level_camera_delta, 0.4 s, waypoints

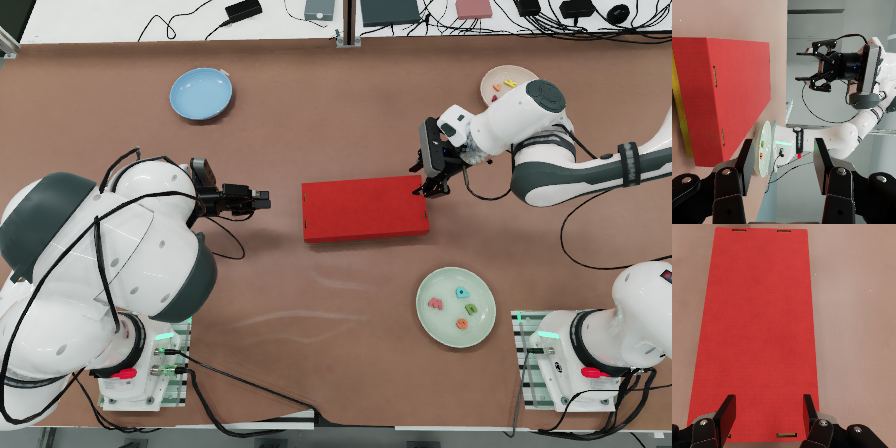R 182 791 386, -45 89 0, -5 -2 100, 60. L -189 786 336, 99 12 7, 12 -99 1, 49. Camera 938, -2 94 33, 100 2 0

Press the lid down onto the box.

R551483484497497502501 L500500500500500500501
